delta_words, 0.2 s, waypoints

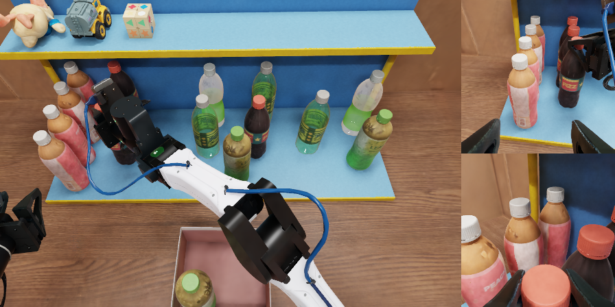R -301 527 486, -71 16 68, 69 0 72, 29. L -356 465 231, -11 29 95, 99 0 11, 50. Camera 741, -1 83 56, 100 1 0

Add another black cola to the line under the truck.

R up 5 tipaway 1 tipleft 1 open 23 L right 0 open 1
